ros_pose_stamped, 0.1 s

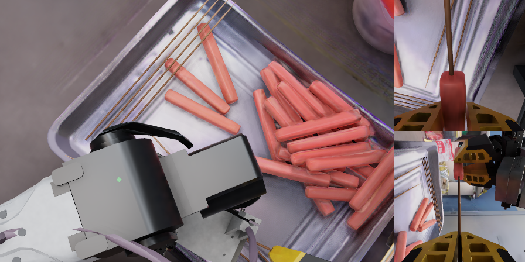R 201 -76 382, 25 97 -1, 1 1 100, 1. L 201 71 383, 14 4 -99, -99 -1 -14, 17. Camera 146 2 1001, 23 11 -97, 43 -90 0
right_pose: {position: {x: 0.2010, y: -0.0757, z: 0.3817}, orientation: {x: 0.094, y: 0.704, z: 0.699, w: 0.087}}
right_gripper: {position: 0.0013}
left_pose: {position: {x: 0.2011, y: 0.0708, z: 0.3833}, orientation: {x: -0.710, y: 0.701, z: -0.038, w: 0.063}}
left_gripper: {position: 0.0168}

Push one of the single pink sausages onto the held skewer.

right_pose: {position: {x: 0.2006, y: -0.0756, z: 0.3817}, orientation: {x: 0.094, y: 0.704, z: 0.699, w: 0.087}}
right_gripper: {position: 0.0000}
left_pose: {position: {x: 0.2021, y: 0.0534, z: 0.3863}, orientation: {x: -0.705, y: 0.706, z: -0.051, w: 0.039}}
left_gripper: {position: 0.0133}
